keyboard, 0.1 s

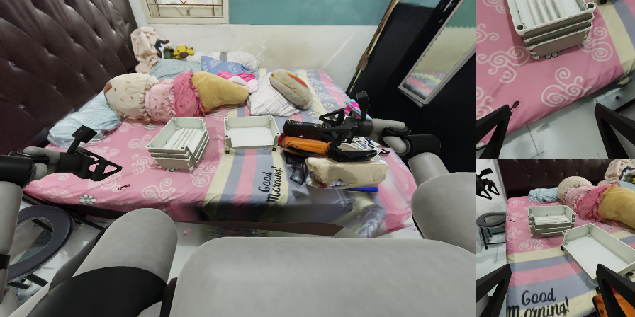R 291 316 466, -91 15 38, 39 1 92, 89. L -439 407 362, 30 73 61, 90 0 -44, 90. Base. Camera 644, 0 72 69, 100 0 0

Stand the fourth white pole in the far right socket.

R> x1 L> x1 B 5 1 -0.1
